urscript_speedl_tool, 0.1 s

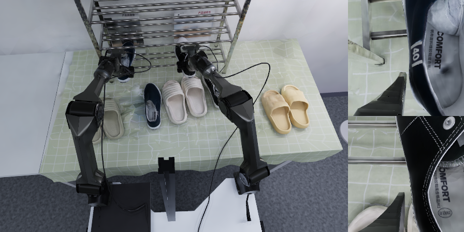R 78 804 716, -7 84 55, 99 0 13, 89. L -259 796 670, 0 87 50, 100 1 -2, 82. Camera 907, 0 88 47, 100 0 0

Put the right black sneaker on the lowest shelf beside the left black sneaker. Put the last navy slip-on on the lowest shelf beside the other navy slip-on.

speedl(in_tool([-0.135, 0.096, -0.143, 0.21, 0.00, -0.09]), a=5) # right
rq_move(27) # right
speedl(in_tool([-0.170, 0.116, -0.151, 0.10, -0.01, -0.13]), a=5) # left
rq_move(45) # left
